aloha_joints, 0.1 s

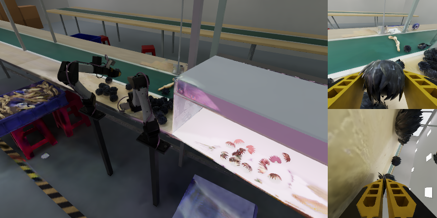R joints 60 119 36 60 7 -100, 250 104 25, 57 73 -39, 5 44 90, 5. L joints 21 61 33 -1 39 13, 330 296 196, 86 -34 -37, -33 -94 10, 62. Camera -605 -729 825, 68 42 -60, 53 -85 0
[0.366, 1.062, 0.583, -0.025, 0.678, 0.227, 0.66, 1.039, 2.077, 0.633, 1.044, 0.121, -1.745, 0.05]

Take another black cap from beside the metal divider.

[0.366, 1.062, 0.583, -0.026, 0.678, 0.227, 0.55, 1.046, 2.084, 0.634, 1.062, 0.112, -1.739, 0.02]
